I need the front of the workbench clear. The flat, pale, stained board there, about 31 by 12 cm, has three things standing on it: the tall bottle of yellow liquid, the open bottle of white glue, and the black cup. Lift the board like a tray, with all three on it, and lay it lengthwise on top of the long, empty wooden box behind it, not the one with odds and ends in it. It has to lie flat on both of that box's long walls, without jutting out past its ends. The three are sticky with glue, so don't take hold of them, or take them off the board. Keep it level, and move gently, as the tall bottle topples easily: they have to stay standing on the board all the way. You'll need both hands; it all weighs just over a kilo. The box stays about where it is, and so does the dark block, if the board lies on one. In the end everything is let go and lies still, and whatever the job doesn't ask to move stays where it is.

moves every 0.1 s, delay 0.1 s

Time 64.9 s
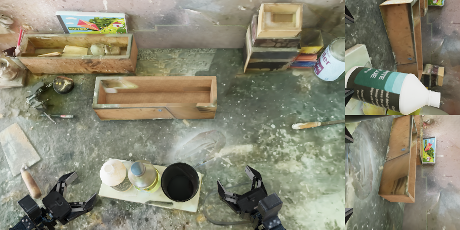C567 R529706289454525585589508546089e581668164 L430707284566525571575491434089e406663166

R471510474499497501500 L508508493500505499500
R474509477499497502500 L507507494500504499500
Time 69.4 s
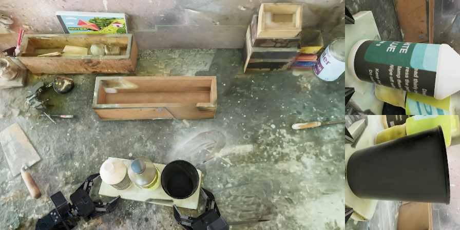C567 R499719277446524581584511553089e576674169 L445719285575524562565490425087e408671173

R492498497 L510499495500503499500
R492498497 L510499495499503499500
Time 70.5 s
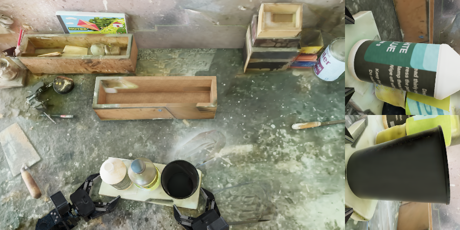C567 R499719277446524581584511553088e576674169 L445719285575524562565490425087e408671173

R489489497501497503490 L513492495501504498490
R489486498501497503490 L513488496501504498490
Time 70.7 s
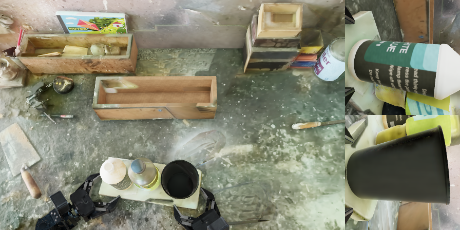C567 R499719277446524581584511553088e577674169 L445719285575524562565490425087e407671173

R489480498502497503490 L513482496501504498490
R490475498502497503490 L513476496502504497490
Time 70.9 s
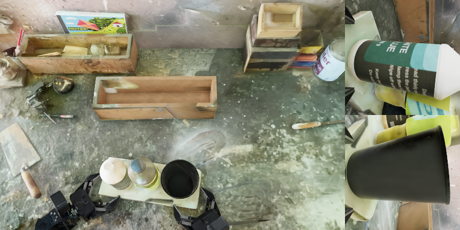C567 R499718277446524581584511553088e577673169 L445717285575525562566489425087e407670172

R490470497501498503490 L513471495502504497490
R491467497501498503490 L513468495502504498490
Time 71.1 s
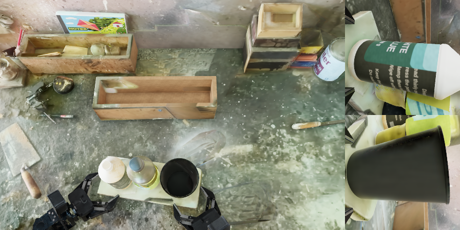C567 R499714277446524581584511553088e578672168 L445714285575524562566489425087e406669171

R491469497501498503490e507496498 L514469495502505498490
R491472497501497503490e507497499 L514472495502505497490
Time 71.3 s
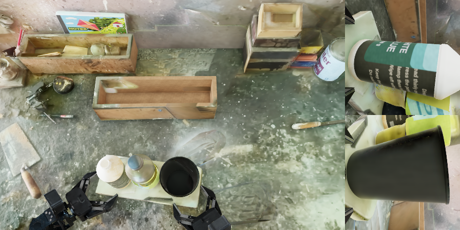C567 R499709277446524581584511553088e579671167 L445709285575524562566489425086e405667170

R490478496501497503490 L513478495502504497490
R490483496501497503490 L513482495502504498490
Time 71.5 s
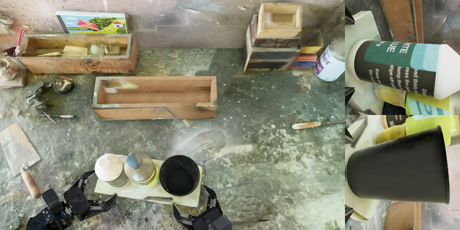C567 R499706277446524581584510553088e580671167 L445706285575524562565489425086e405666170

R490488496501497503490 L513487495501504498490
R490490496501497503490 L513489496501504497490
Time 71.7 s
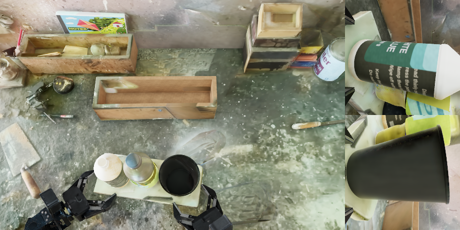C567 R499706277446524581584510553088e580671167 L445705285575524562566490425086e404666169

R490491496501498503490 L514490496502504497490
R490491496501498503490 L514490496502505497490
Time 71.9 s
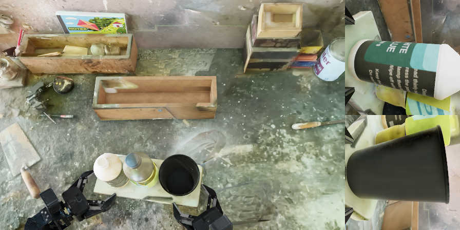C567 R499705277446524581584510553088e580671167 L445705285575524562566489425086e404666169

R490492496501497503490 L513490496502505497490
R490492497501497503490 L513490496502504497490
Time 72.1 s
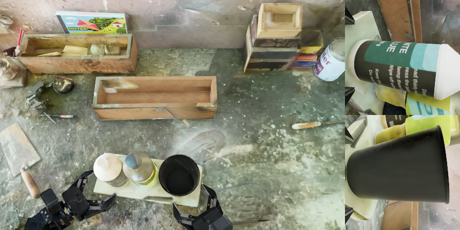C567 R499705277446524581584510553088e580671167 L445705285575524562565489425086e404666169

R490492497501497503490 L513491495502504497490
R490492497501497503490 L514491495502504497490
R490492496501497503490 L514491495501504497490
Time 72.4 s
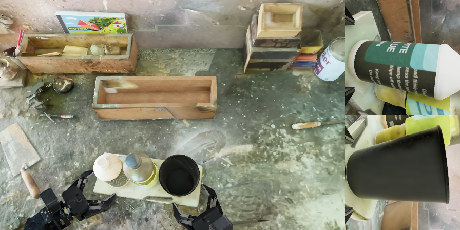C567 R499705277446524581584510553088e580671167 L445705285575524562566490425086e404666169

R490492496501497503490 L514491495501504498490
R490492496501497503490 L514491496501504498490
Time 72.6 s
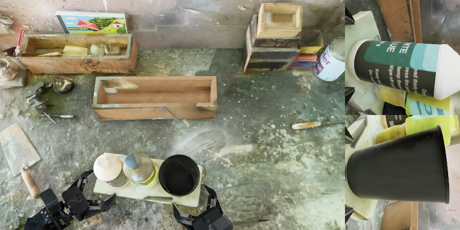C567 R499705277446524581584510553088e580671167 L445705285575525562566489425086e404666169

R490492497501497504490 L514490496502505497490
R490491497501497504490 L513489496502505497490
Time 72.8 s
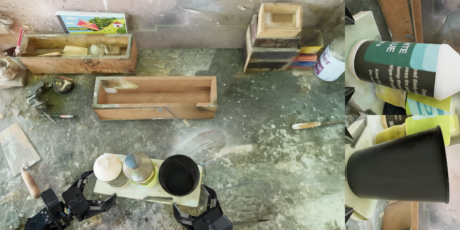C567 R499706277446523581584510553088e580671167 L445706285574525562566489425086e404665169

R490491497501497503490 L513490496502504497490
R490492497501497503490 L514490496502504497490
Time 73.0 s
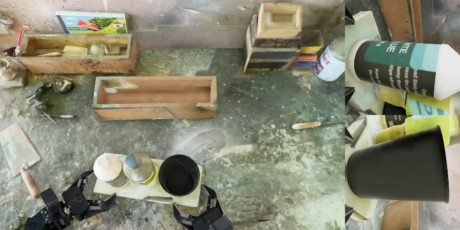C567 R499705277446523581584511553088e580671167 L445705285575525562566489425086e404665169

R490492497501497503490 L514490496502504497490
R490489498501497503490 L514488497502504497490
R490487500501497503490 L514486499502504497490
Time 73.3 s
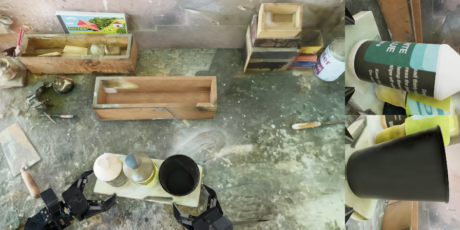C567 R499705277446524581584511553088e580671167 L445705285575525562566489425086e404666169

R491481504501497503490 L514479503502504497490
R491476508501497503490 L515473506502504497490
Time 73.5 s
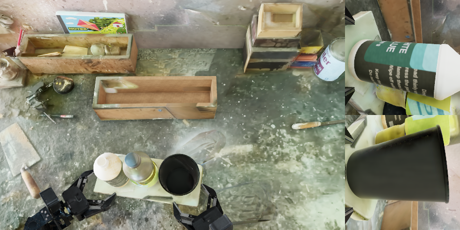C567 R499704278446524581584510553088e580671167 L445704285574525562566489426086e404666170

R491470514501496504490 L515466511503504497490
R491467517501496504490 L516462514503504497490
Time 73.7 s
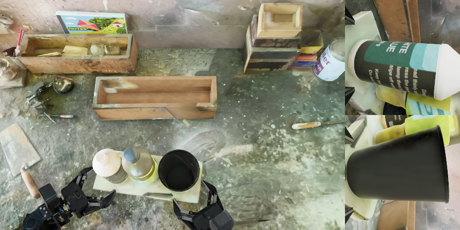C567 R499701281445525580584511554088e580672169 L445701288574525562566488426086e402666171

R491464522502495504490 L516460518503503497490
R491464524502495504490 L517460521503503497490
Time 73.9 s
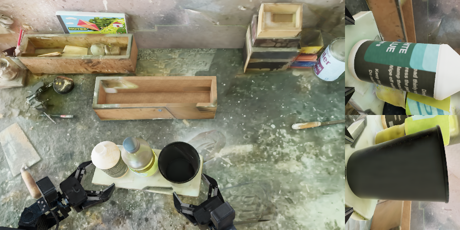C567 R500696286445524580583511554088e579675172 L445696292573525563567488427086e401667174

R491467528502495504490 L518464524504503497490
R490471530501494504490 L518467527504504497490
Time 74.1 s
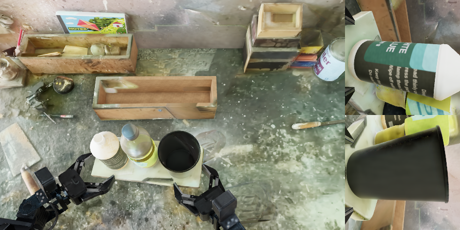C567 R500691292444524579583511555087e577678176 L445691298573525564568488428086e399668179

R489479519501495504490 L517475516503504497490
R489482521502495504490 L518479517503504497490
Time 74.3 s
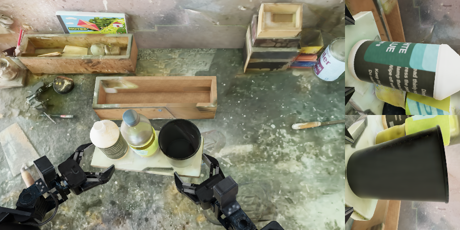C567 R500688297443524579582510556087e575681181 L446688303572524565569490428086e398670183

R488486526501494504490e500514538 L519485521501504496490
R488485520501494504490e504511533 L519484516502504496490
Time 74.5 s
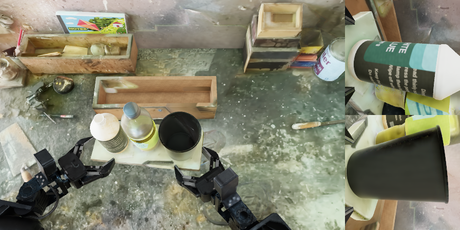C567 R500688303442524578581511557086e575684187 L446688308571525566570489429086e397672188

R488486521502494504490 L519486516502504496490
R488490526501493504490 L520490521501504496490
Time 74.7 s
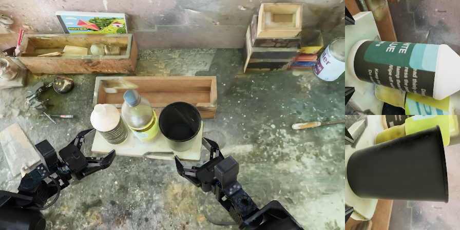C567 R501687308441524577581511558086e575686194 L446687312570525567570489430086e397674193

R487490519501494504490 L520489515502505496490
R487488519501494504490 L520487516502505497490
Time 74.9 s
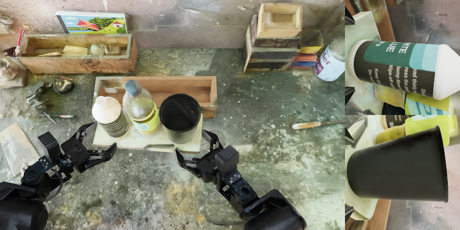C567 R501687314440523577580510559086e574687199 L446687318570524567571489430085e397675197

R487490525500494504490e503503537 L521490521501504497490
R486489519501494504490e506501532 L520488515502504496490
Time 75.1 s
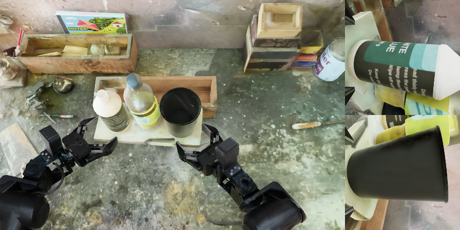C567 R501688319439524576579512560086e574688204 L446687323569525568572489431085e397676202

R486488519502494503490 L521488515502504496490
R485490524501493503490 L521491520501504497490
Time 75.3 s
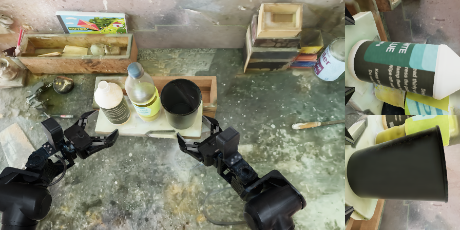C567 R501687324439524575579511561086e575688211 L446687327568524569572489432085e397677207

R485489518501494504490 L521489515502505497490
R485487518502494504490 L521488516502505496490
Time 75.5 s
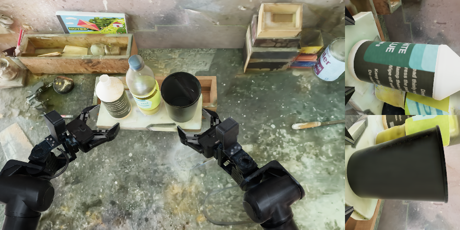C567 R502687330438524575578510561085e575688215 L447686332568525569573490432085e398678211

R485489523501493504490e502496533 L521490520502504496490
R485488526501493504490e504494536 L522489522502504496504
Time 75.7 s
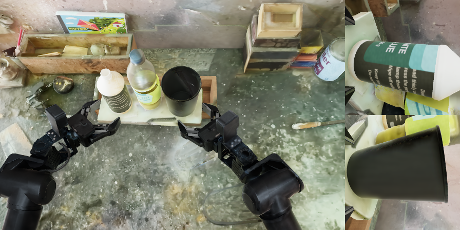C567 R502688335437524574578511562085e575687221 L447687337567524570574489433085e399678216

R485487524502494503490 L521488520502504497500
R485489518502494503490 L521491516501504497500
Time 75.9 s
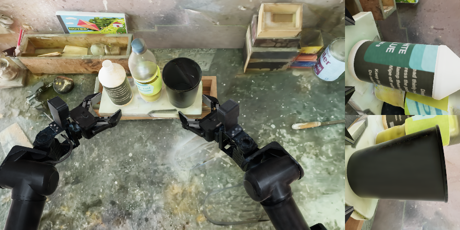C567 R502687341436524573577511563085e575686227 L447686343566524571574490434084e400679221

R485490515501494504490 L521491513501504497500
R484494509501495504490 L520496508501504497500
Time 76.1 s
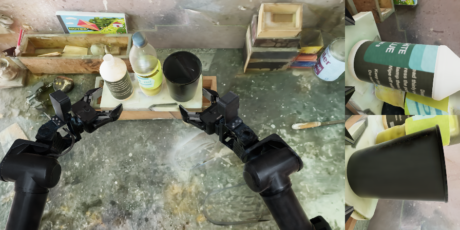C567 R503688346436524573576511564085e575686230 L448687346566524571575490434084e401679224

R483498506502495504490e502496513 L519500505502504497500
R483501501502495503490e504496509 L519503501502505496500
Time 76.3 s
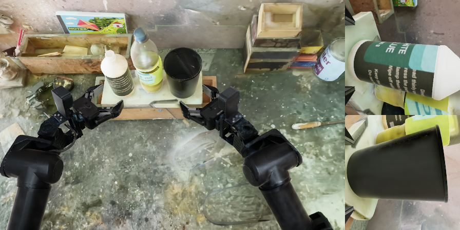C567 R503689348435523573576511564085e575685232 L447688349565524572576490435084e402679226

R484502498501495502504 L520504498501505496490
R483499495501495503500 L519499496501505497490
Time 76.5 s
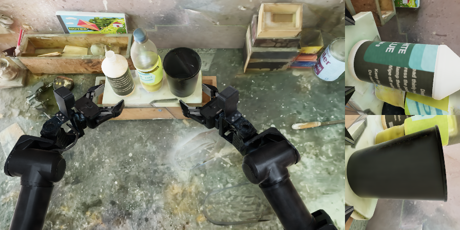C567 R503691349435523573576511564085e576684233 L448691350565524572576490435084e403680226

R483495493501496503490 L519495494502505497504
R485496493500496503506 L518496494502505497507
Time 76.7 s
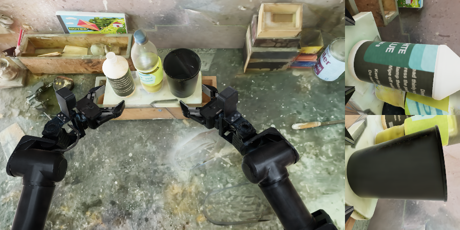C567 R503692350435523573576511564085e576684234 L448692350565524572576490435084e403680226

R486499493500496502500 L517499494501505497500
R486501493500496502500e504498502 L515500494500504498500
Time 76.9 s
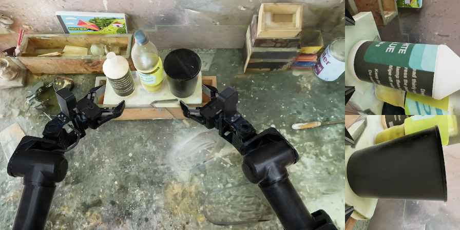C567 R503693350435524572576511564085e577684234 L448692350565524572575490435085e403680226

R488499493500497502514e505498502 L513499495500503498514
R490500494 L511501495499503499500
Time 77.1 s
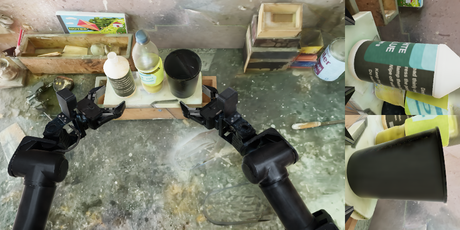C567 R502693349435523572576511565089e577684234 L448692350566523572575490435088e403680226

R495502496499499500495 L507502496499502499495
R501503499499500499488 L501503499499500500488
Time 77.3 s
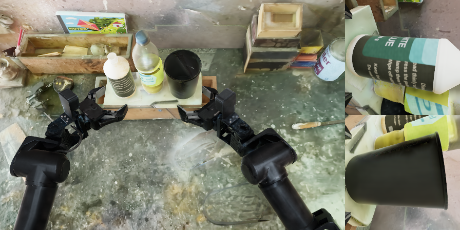C567 R501693349434523572575512565096e578684234 L450693349567523571574489434097e404680226

R500503499499500500489 L501502499500500500488
R496502497499499501494 L505502497499502500494
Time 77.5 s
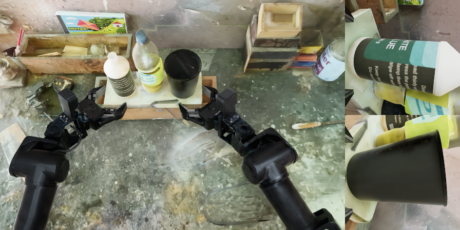C567 R502693349435523572576511564089e578684234 L449693350565524572575490435089e404680226

R495502497 L506502496
R495502497 L506502496
